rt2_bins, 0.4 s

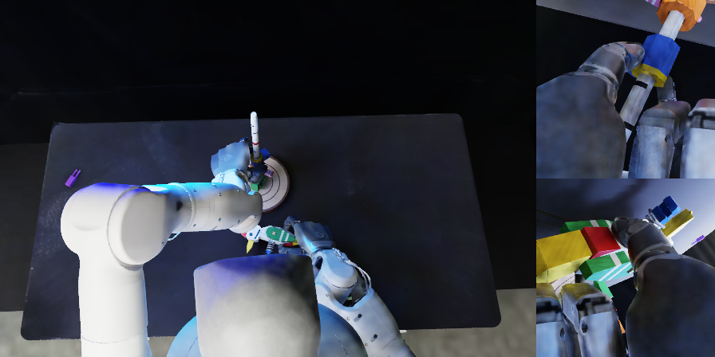R 362 -44 49, 17 47 -87, -95 32 -1, 34, tips -48 -73 202, -47 -118 202, -26 -75 100, -5 -78 94, 13 -85 83. L 526 23 178, 33 -36 -87, 78 62 3, 24, tips -42 80 195, -43 115 197, -25 76 99, -4 79 94, 15 84 84. Camera 67 -8 1231, 36 0 -93, -1 -100 -1

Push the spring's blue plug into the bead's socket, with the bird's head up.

0 130 125 147 128 129 144 255 128 128 128 128 128 128 128 128 128 128 128 128 128 128 128 128 128 128 128 128 128 255 128 128 128 128 128 128 128 128 128 128 128 128 128 128 128
